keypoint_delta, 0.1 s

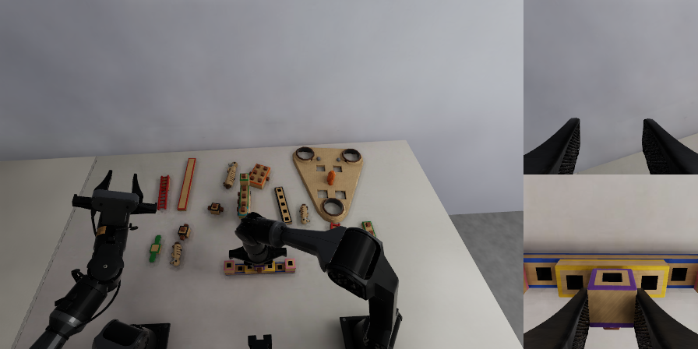R -30 818 301, 2 100 0, 100 -2 3, 31. L -341 499 385, -13 -6 99, 87 47 14, 46. Camera 887, -2 79 62, 100 3 0

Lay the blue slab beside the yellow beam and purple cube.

R504507498529499500467500498 L500500500496498499504502501
